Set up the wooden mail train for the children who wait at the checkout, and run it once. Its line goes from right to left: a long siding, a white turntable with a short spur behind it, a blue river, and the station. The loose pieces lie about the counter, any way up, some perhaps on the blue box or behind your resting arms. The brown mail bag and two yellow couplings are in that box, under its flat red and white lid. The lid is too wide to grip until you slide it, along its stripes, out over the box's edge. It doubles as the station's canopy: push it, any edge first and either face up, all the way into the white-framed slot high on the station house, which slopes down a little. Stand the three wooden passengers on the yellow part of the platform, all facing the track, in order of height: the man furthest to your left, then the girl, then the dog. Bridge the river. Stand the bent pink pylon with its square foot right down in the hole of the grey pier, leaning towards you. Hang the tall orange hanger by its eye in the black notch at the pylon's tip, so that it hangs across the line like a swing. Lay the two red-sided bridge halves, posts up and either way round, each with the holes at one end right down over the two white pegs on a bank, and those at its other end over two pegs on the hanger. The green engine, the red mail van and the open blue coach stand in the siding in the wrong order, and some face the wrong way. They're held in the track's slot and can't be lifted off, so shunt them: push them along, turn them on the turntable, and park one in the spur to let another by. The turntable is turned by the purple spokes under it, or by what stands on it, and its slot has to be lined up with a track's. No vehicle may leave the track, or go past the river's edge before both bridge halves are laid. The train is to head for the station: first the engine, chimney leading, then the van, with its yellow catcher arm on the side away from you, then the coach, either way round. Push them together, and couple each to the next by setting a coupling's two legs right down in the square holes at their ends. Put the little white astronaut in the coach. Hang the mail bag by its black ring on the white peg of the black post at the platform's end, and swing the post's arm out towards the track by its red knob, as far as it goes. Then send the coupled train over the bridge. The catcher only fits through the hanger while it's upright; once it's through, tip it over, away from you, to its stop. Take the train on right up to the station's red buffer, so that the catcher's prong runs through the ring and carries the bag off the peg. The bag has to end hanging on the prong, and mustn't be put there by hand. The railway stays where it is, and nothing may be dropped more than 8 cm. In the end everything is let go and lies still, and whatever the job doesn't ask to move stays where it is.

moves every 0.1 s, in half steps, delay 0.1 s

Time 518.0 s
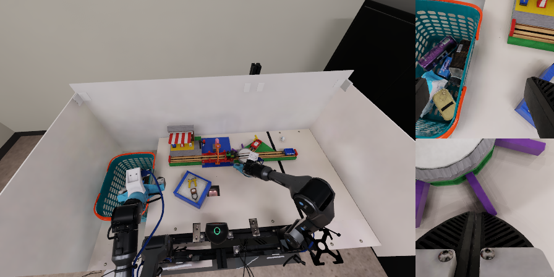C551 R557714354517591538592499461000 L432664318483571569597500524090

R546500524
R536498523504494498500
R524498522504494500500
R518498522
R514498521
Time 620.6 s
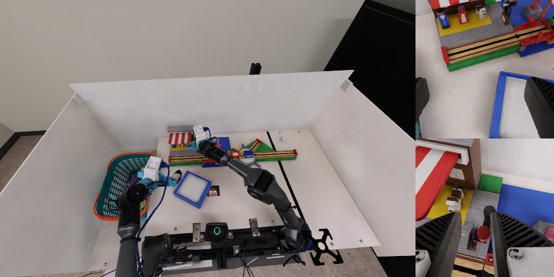C551 R483685389478570568595500531027 L452667335522565573596499471090

R497502492
R497502492
R497502492
R497502492
R496502494
R496502494
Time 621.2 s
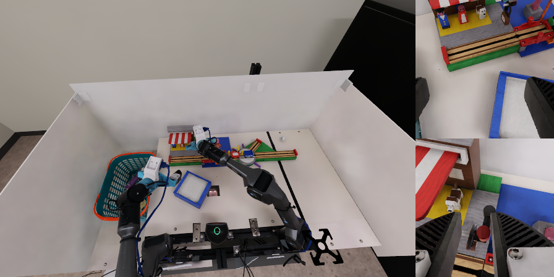C551 R483685389479570568595499530027 L452667335522565573596499471090

R496502496
R496502496
R496502496
R496500496
R496500498
R496502498
R496500498
R496500498
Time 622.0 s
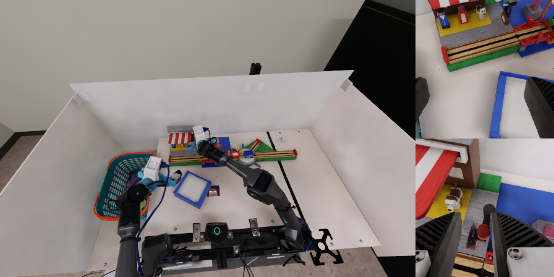C551 R483685388480570568595499530027 L452667335522565573596499471090

R496500498
R496500498
R496500498
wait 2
R504500500
R510500503
R514502503
R518500505
R518488495
R519476485
R538448477500502500507
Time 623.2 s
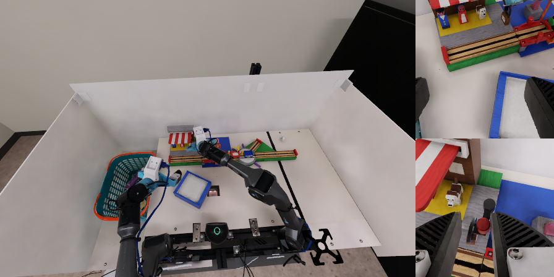C551 R483685386479571567595499532027 L452667335522565573596499471090

R552424472502502500507
R587402493502504500523
R621398522502508496520
R632420536502510494526
R633444541501510492517
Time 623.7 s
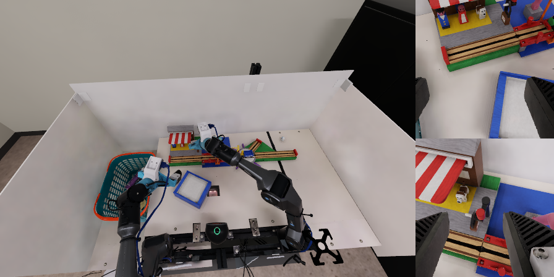C551 R492666381474569567594503534059 L452667335522565573596499471090

R626462536499510490509
R596480528499508490500
R598494528499508492507
R608504529499508492507
R616506531500506494500
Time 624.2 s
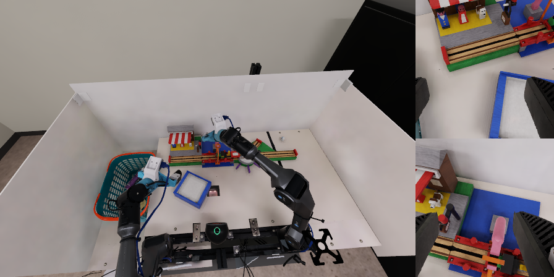C551 R506661384476570567595502532072 L452667335522565573596499471090

R596500532502506496500
R594506531504506496500
R598514530504506496500
R606524530504506496500
R592518529502506496500
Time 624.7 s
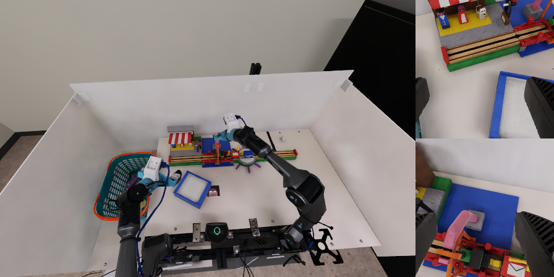C551 R522664387477571567595501531074 L452667335522565573596499471090

R592516527502506496500
R598518528504506496500
R606522526504506496500
R590516525502506496500
R592518523502506496500
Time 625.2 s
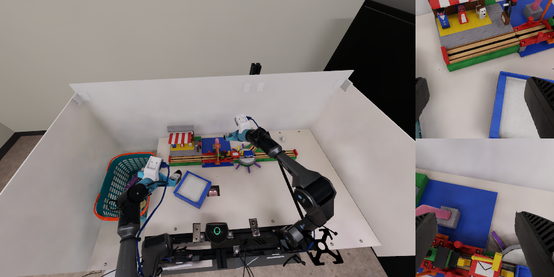C551 R536669391478571567596501530074 L452667335522565573596499471090

R598520524502504496500
R606524524504504496500
R591518519502506496500
R589518519502506496500
R595522520502506496500
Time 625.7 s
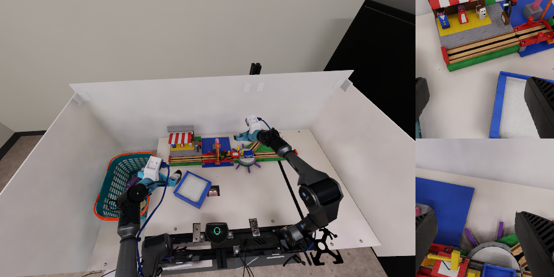C551 R549674394479571567596501529074 L452667335522565573596499471090

R607526520504504496500
R591520515502504496500
R591520515502504496500
R597522516502506496500
R607530518502506494500
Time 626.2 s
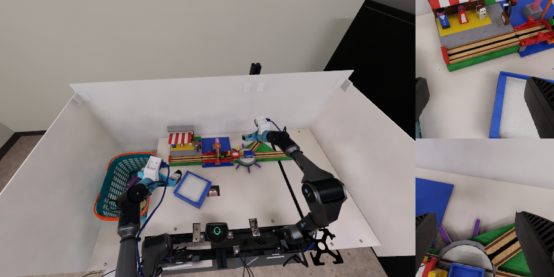C551 R562678397478570568595502530074 L452667335522565573596499471090

R591528513500506494500
R589532513498504494500
R597536512498504496500
R607540514498504496500
R590534509498506496500
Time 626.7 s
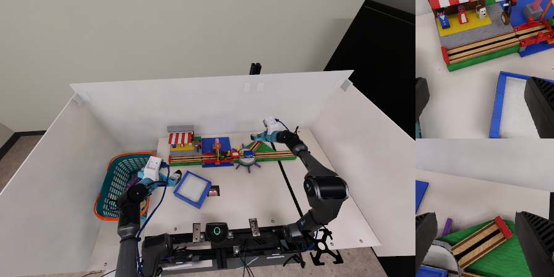C551 R576683401479569569596500529074 L452667335522565573596499471090

R588534507498506496500
R594536507498506498500
R606540510
R590532505496504498500
R586530505
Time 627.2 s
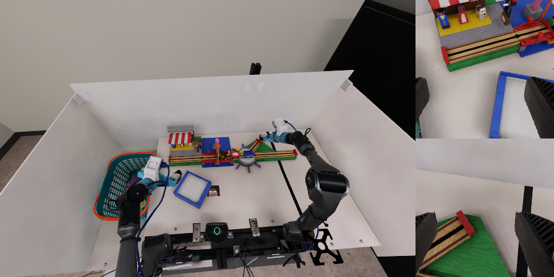C551 R591689404481569570596500527074 L452667335522565573596499471090

R588528505
R596534508498502498500
R584528501
R584528501
R588528503
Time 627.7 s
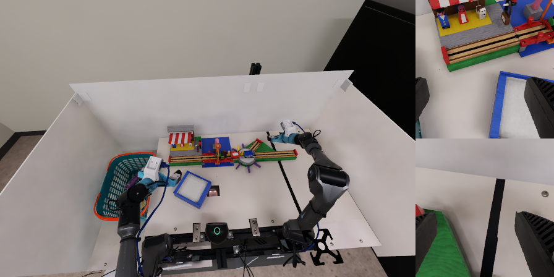C551 R604694407482569570597500526074 L452667335522565573596499471090

R592530505
R582526498
R573522496
R565520495496502498500
R561518495
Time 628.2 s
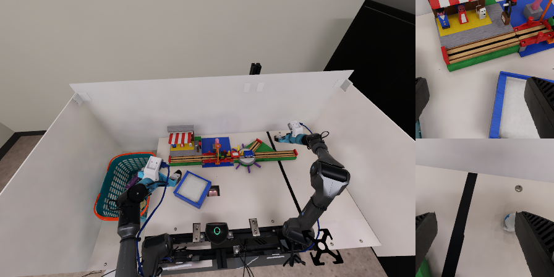C551 R615698410482569570597499525074 L452667335522565573596499471090

R555518492
R553516488
R547516488
R543512487
R541512487
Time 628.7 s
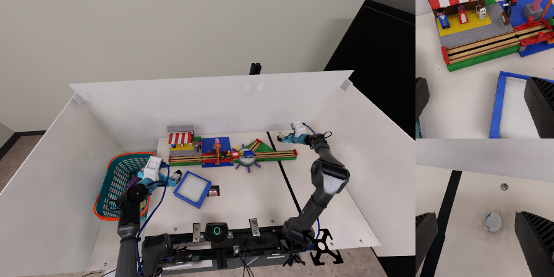C551 R621701412483569570597499525074 L452667335522565573596499471090

R541512485
R541512485
R537510485
R531508484
R527506484
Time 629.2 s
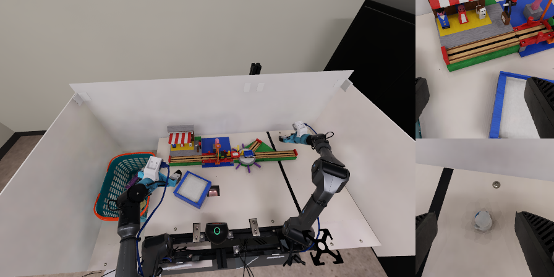C551 R624702412483569570597499525074 L452667335522565573596499471090

R525506484
R525504482
R525504482
R521504486
R513504491
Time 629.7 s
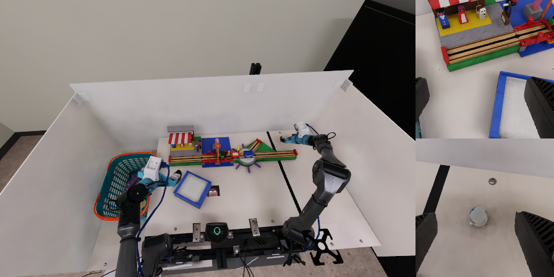C551 R627702411483570570597499524074 L452667335522565573596499471090

R504502494
hold
hold
hold
hold
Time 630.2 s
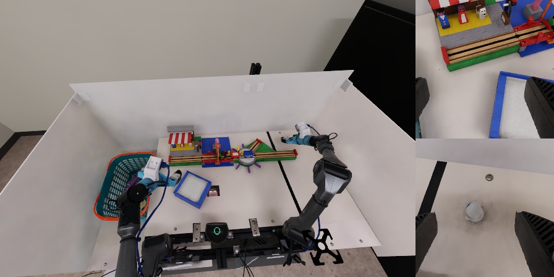C551 R627702410483570569597499525074 L452667335522565573596499471090

R498504504500486500489
R497508510500470498489
R495514514498458496482
R493516513498454496487
R484526519498460498487
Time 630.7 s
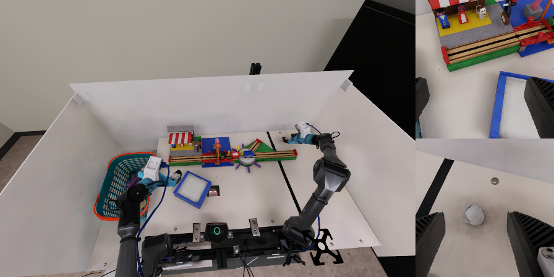C551 R627704412471571565590497543053 L452667335522565573596499471090

R476534526498468498493
R476536526498480500500
R478532524498490500500
R481518517
R485508511
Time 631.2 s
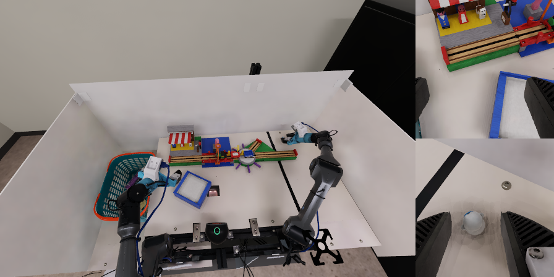C551 R625710416463572559584497555046 L452667335522565573596499471090

R491500507
R496498506
R496500504500500500461
R494500504500500502461
R494500504500500502476
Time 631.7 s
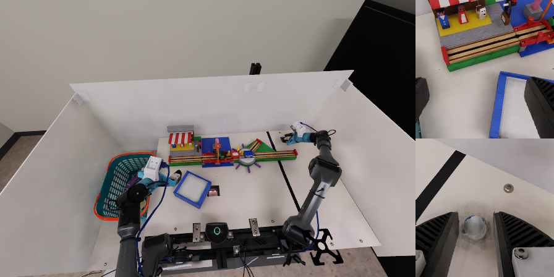C551 R624710417463572559583497556019 L452667335522565573596499471090

R496500502500500502490
R496500502500500502490
R496500500500500500490
R500482500
R502464498
R502448498
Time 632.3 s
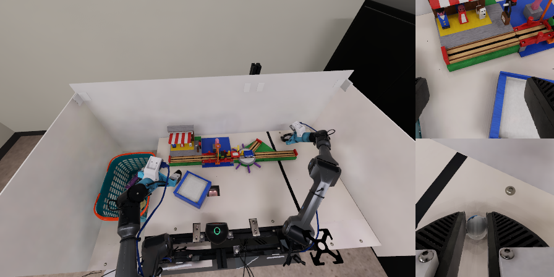C551 R623709417462572559583498556019 L452667335522565573596499471090

R504440498
R504450498
R504466498
R506482498
R506488498
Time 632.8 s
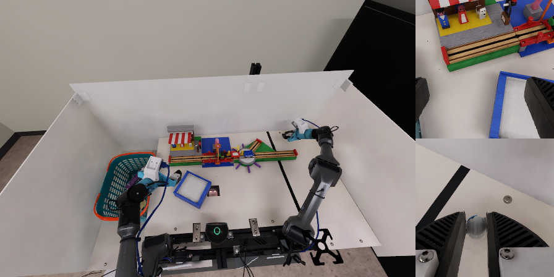C551 R623703417462572559583499556019 L452667335522565573596499471090

R506488498
R506488500
R504490500
R502494500
hold
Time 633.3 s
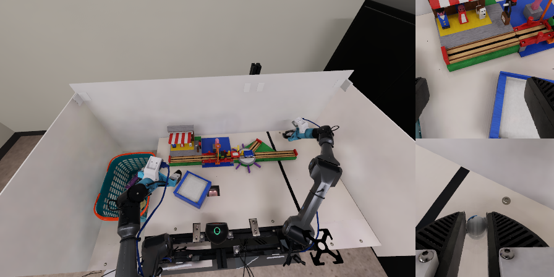C551 R624702417463572559583497556019 L452667335522565573596499471090

hold
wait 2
R473496486498496500490
R446490472496490498490
R429488462496486496490
R442492475498486496490
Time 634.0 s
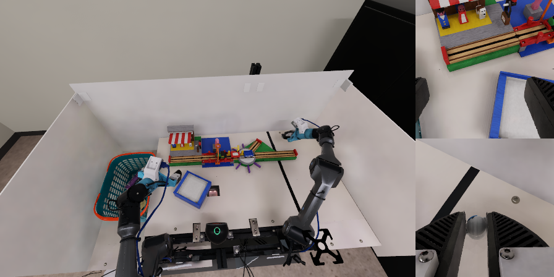C551 R617700413460573556581499559019 L452667335522565573596499471090

R444494476498486496490
R442494471498486494490
R433492463496486494490
R427488462497484492490
R425486462496484494490
